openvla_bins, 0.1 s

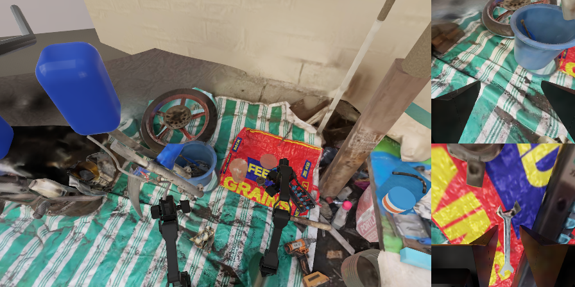R 382 280 1577, 5 56 83, 78 -54 31, 30. L -227 306 1317, -14 -22 96, 98 -16 11, 86. Camera 1518, 0 -59 -81

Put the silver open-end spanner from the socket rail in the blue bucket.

128 129 129 128 128 128 89 128 128 128 128 128 128 255
